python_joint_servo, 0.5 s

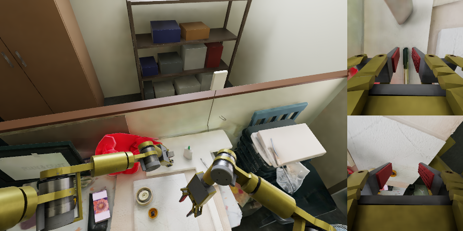R joints -79 94 -149 94 26 -91 -56, 289 -59 170, -18 33 -93, -88 -48 0, 57. L joints -122 -105 165 -38 -16 40 8, 562 17 100, 35 -28 -89, -92 -27 -28, 27. Torso joints 372. Base. Camera 67 4 979, 70 0 -72, 2 -100 2
right.servo_j([-1.377, 1.645, -2.596, 1.635, 0.459, -1.587, -0.975])
right.gripper.move(0.057)
left.servo_j([-2.124, -1.836, 2.881, -0.662, -0.273, 0.704, 0.141])
left.gripper.move(0.027)
torso.move(0.372)
base.move(0.000, 0.000, 0.000)

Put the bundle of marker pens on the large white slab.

right.gripper.move(0.058)
left.servo_j([-1.992, -1.598, 2.789, -1.331, -0.145, 1.105, 0.113])
left.gripper.move(0.028)
base.move(0.000, 0.000, 0.002)
